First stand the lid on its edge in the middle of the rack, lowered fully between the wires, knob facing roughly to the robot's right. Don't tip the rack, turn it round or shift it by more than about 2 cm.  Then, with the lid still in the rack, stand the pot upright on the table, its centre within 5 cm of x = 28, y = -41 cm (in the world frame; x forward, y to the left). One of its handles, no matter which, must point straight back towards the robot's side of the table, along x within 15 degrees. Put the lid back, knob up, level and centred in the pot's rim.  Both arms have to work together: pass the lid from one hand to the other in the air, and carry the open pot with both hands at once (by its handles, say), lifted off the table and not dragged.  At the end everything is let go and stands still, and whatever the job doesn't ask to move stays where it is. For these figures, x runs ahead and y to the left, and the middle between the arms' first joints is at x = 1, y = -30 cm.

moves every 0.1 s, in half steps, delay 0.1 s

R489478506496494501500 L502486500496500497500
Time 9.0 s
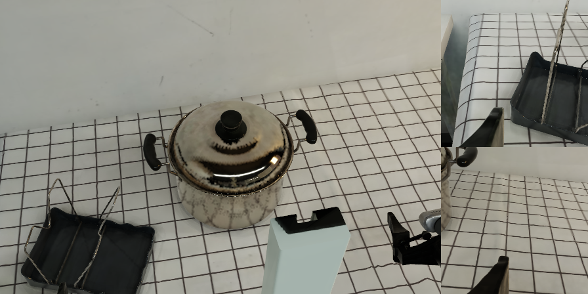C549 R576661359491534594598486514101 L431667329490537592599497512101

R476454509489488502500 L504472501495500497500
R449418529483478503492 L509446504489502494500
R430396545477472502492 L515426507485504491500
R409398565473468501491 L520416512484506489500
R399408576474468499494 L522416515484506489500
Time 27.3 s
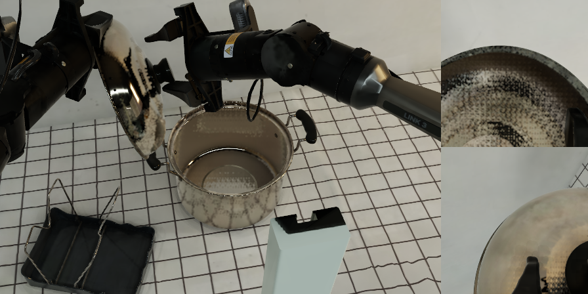C549 R477616392425546547527587458066 L462600395534512593517402507008

R522510492495500495500 L485492485500500500493
R544502484495500495500 L473494472498500502493
R587506485499498484500 L449498449493502505493
R618514491506494473500 L432500431490504508493
R613548515511488457500 L424502421488506508493
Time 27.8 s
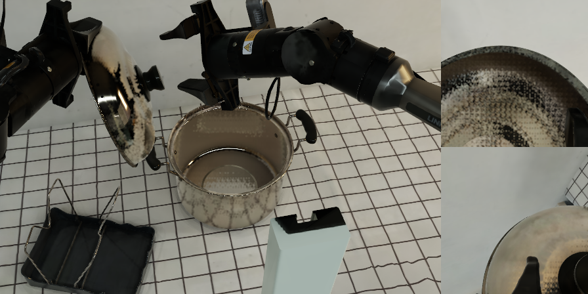C549 R491613391428548549533587463066 L454601387536518592520403511008

R596582531511484443500 L427502418486506507493
R584606541509478436500 L433516425484508507493
R582616541507476434500 L440532433480510506493
R588624540503472433495 L454554454479514504493
R591624537501468435495 L467568471479516502493
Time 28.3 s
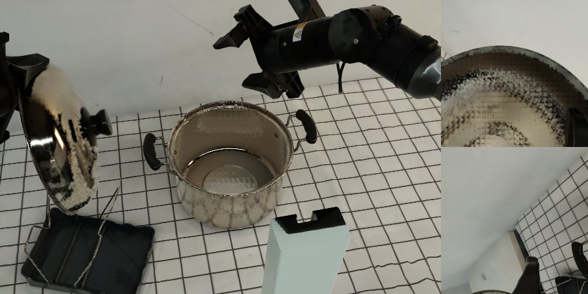C549 R508626400443566548567572480063 L441608375541532586526406523008

R600622530497464434495 L480576490480516500493
R604618523494462438500 L489582506480514498493
R609616514489458441500 L493580513482512496493
R613612506485454442500 L493580515482512496493
R609606495482454449500 L495576513482512496493
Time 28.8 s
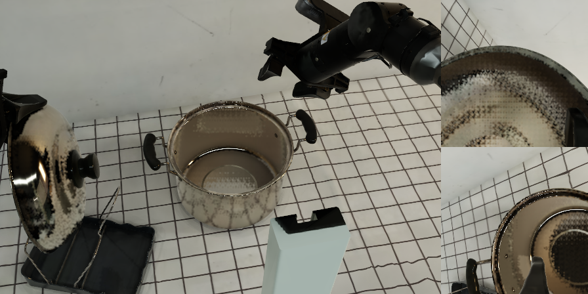C549 R529644406460584537591542502060 L439625376549544575530410533008

R604598488478454455500 L496570511484512497493
R581576484480464467500 L498552508488508498493
R561562482482472476500 L499538504491506496493
R534544482484484487500 L500520502495502497493
R518534481485492491500 L502508498
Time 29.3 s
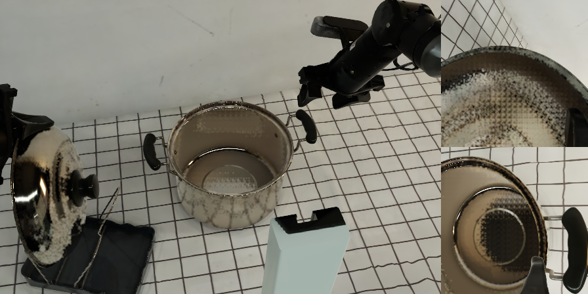C549 R541652407469591528594527520060 L438634377553549570531413538008

R512530482485496493500
R510530482485498495500
R507530483485498495500
R507528483487498495500
R507528483487498495500
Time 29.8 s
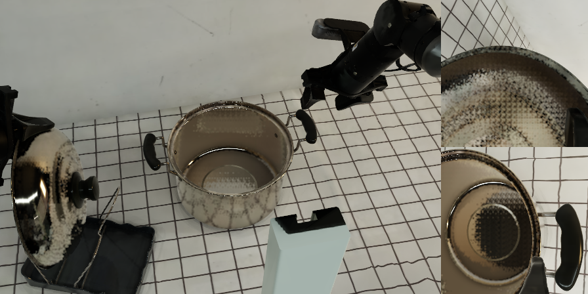C549 R542652406469591527594526520060 L438634377553549570531413538008

R507528485487498495500
R507528485487498495500
R507528483486498497500
R507526483486498497500
R507528483486498497500
R507528485487500495500
R507528483487500495500
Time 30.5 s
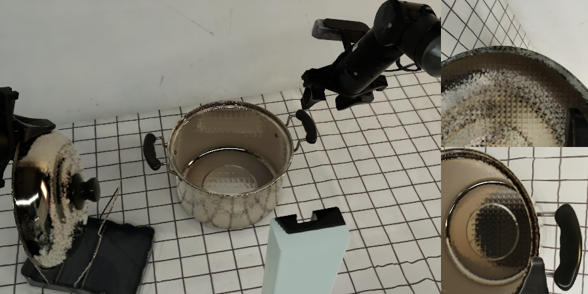C549 R542652406469591527594526521060 L438634377553549569530413538008

R507526483486500497500
R505526485486500497500 L500516500502506500493
R507526485486500497500 L502534498502514500493
R507526485486500497500 L506566499502524502493
R507526485486500497500 L506590499499532504493
R507526485486500497500 L504592501499526504493
R507526485486500497500 L502580500500520502493
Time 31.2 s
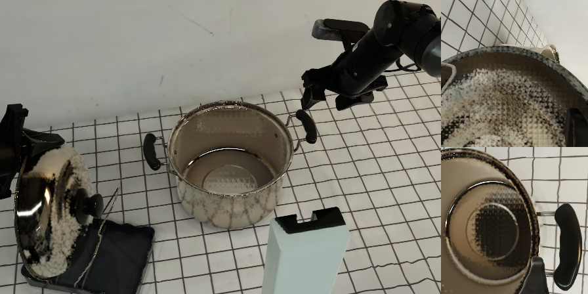C549 R542653406469591526594526521060 L440648376563549560537413532008

R507526485486500497500 L500560500500512502493
R507524487488500498500 L498548500498506500493
R504516489492500498500 L498534500
R501508494 L498532500
R501504496 L496530499
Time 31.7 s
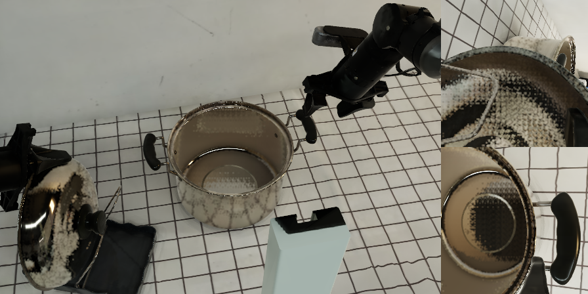C549 R543655405470593522595526519060 L440652377566547559535412531008

R501502496 L496530497497504505493
R501502496 L496528497497504505493
R500502498 L496528497496504507493
R500502498 L496528497496504507493
R500502498 L496528497496504507493
L496528497496504507493
L496528497496504507493
L496526497497504505493
L496524497499504506493
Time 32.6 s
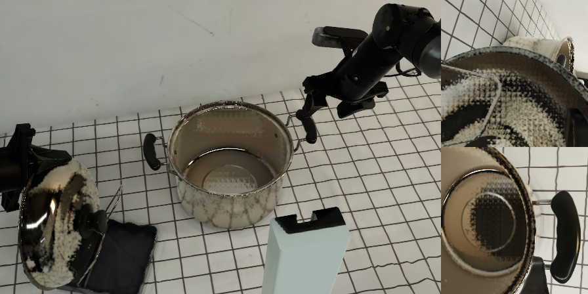C549 R543656404471593522595526519060 L440652377566547559535412531008

L497524495498502508493
L497524495498502508493
L497524495498502508493
L497524495498504508493
L499524496498504508493
L499524496498504508493
L497524495498504508493
L497524495498504508493
L497524495498504508493
L496526497500504508493
L496526499502504509493
L494530501506504509493
L494532501508504510493
L494534501506504509493
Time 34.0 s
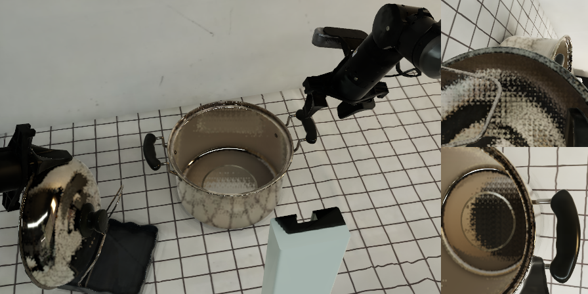C549 R543656404471593522595526519060 L441652378567544559534410528008

L492534500504504511493
L492532498502502511493
L491532496502502511493
L491532496500502510493
L490532498500502512493
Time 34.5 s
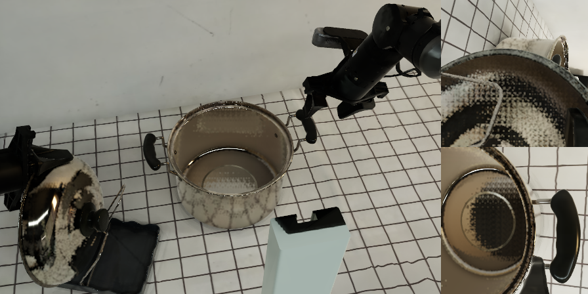C549 R543656404471593522595526519060 L441652378568542560534410525008

L492532498500502512493
L492532498500502512493
L491532496498502512493
L493532496498502512493
L499516496
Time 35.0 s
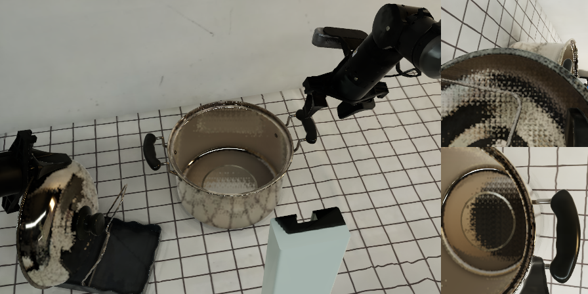C549 R543656404471593522595526519060 L439656378566546560539411526008

L501506494
L501506494
L501506494
L501506494
L501506494
L501506496
L501506496
L501506496
L501506496
L501506496
L501506496
L501506496
L501504496
L501504496
L501504496
L500504498
L500504498
L501500496500500500529
L500496498500500500529
L500496498500500500521
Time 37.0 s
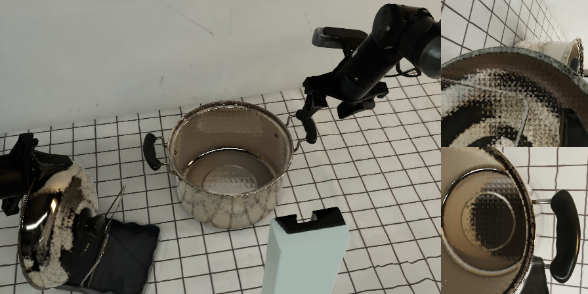C549 R543656404471593522595526519060 L440658377566548558540413527033

L498484508
L481478513503488496500
L464472517503482496500
L449458533504474511512
L437444549507470526512
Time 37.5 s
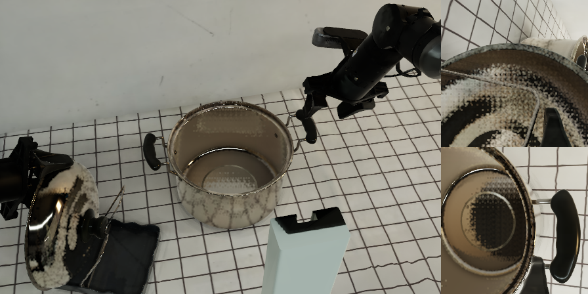C549 R543656404471593522595526519060 L436657378561551561542414531045

L464430558509480545509
L498422559511492555500
L533422551510502561500
L546426546508504563500
L549438538508502561500
